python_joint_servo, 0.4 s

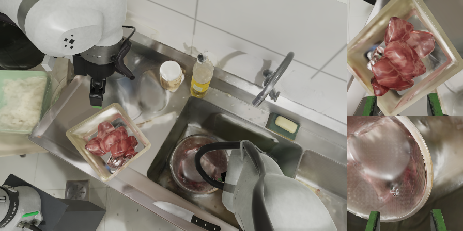R joints 38 31 -12 -142 106 158 -31, 375 -220 225, 9 34 -94, -68 -67 -30, 51. L joints 4 -7 -26 -123 -2 96 -136, 387 220 586, -31 15 -94, 86 46 -21, 50. Camera 219 -83 1176, 33 16 -93, 43 -90 0
right.servo_j([0.655, 0.538, -0.205, -2.472, 1.857, 2.766, -0.533])
right.gripper.move(0.051)
left.servo_j([0.066, -0.125, -0.456, -2.139, -0.034, 1.679, -2.372])
left.gripper.move(0.050)

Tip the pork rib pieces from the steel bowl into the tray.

right.servo_j([0.665, -0.025, -0.239, -2.788, 1.093, 2.823, 0.192])
right.gripper.move(0.050)
